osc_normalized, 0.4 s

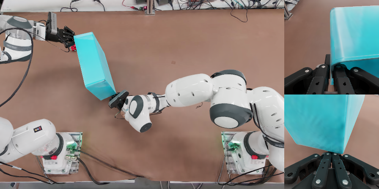R 299 240 42, 66 59 -47, 67 -74 0, 1. L 559 398 238, 16 -80 -58, -98 -20 1, 5. Camera -49 35 1036, 33 2 -94, 0 -100 -2

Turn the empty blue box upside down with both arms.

[0.004, -0.020, -0.007, 0.000, 0.000, 0.000, 1.00, -0.045, 0.164, -0.139, -0.266, -0.080, 0.004, 1.00]
